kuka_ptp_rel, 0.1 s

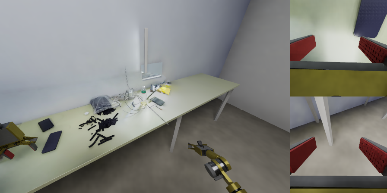R joints -101 90 -106 100 -21 -45 -158, 569 -425 -207, 74 -2 -67, 0 -100 3, 83. L joints -109 -35 86 -115 -66 124 -51, 343 649 57, 1 0 -100, 47 -88 0, 83. Torso joints 54. Base. Head 0 32. Camera 55 -1 599, 85 0 -53, 0 -100 0

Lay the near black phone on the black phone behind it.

SET_base({forward 4.8, left -0.7, turn_left -0.56})
